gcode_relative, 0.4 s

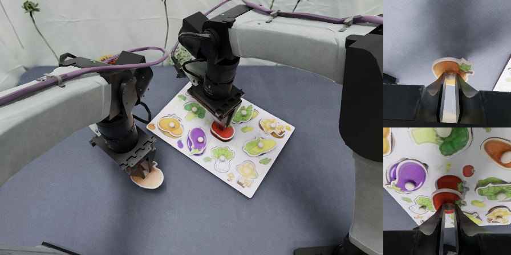R 310 -42 48, 1 2 -100, 64 -77 -1, 12. L 199 140 59, 0 0 -100, 70 -71 0, 13. Camera -8 72 584, 50 -7 -86, -7 -100 4

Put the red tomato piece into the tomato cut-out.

T1 G91 G1 X0.5 Y-0.4 Z-10.8 A0.0 B0.2 C1.3 S0.0
T2 G91 G1 X0.0 Y0.0 Z0.0 A0.0 B0.0 C0.0 S0.0
